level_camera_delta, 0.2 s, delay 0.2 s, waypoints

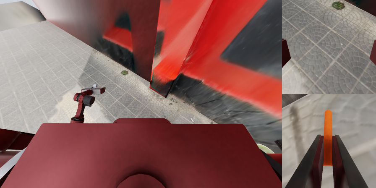R 862 1028 62, 53 67 52, 48 26 -84, 8. L -421 638 474, -1 67 74, 100 0 2, 92. Base. Camera 1086, -1 84 53, 100 1 0

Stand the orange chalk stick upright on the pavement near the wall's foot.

R473497579549563537492 L501500500500500500500
